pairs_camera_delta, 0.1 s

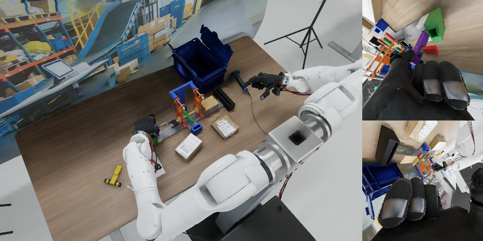R 344 -127 1224, -62 77 -14, 77 58 -26, 73, tips -45 -97 194, -37 -195 194, -19 -128 102, 4 -122 105, 16 -120 95. L -123 27 1235, 61 4 79, -55 -70 45, 17, tips -13 119 192, -17 152 194, -21 118 118, -1 114 120, 10 115 110. Camera 1187, 0 -53 -85

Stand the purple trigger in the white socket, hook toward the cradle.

R: position x=+0 y=+0 z=+0 rotation rx=+0.1 ry=+0.0 rz=+0.0 grip=-1 thumb thumb_x=+0 thumb_y=+0 thumb_z=+0 index index_x=+0 index_y=+0 index_z=+0 | L: position x=+0 y=+4 z=+7 rotation rx=+0.0 ry=+0.1 rz=-0.1 grip=-17 thumb thumb_x=+0 thumb_y=+0 thumb_z=+0 index index_x=+0 index_y=+0 index_z=+0 ring ring_x=+0 ring_y=+0 ring_z=+0 little little_x=+0 little_y=+0 little_z=+0
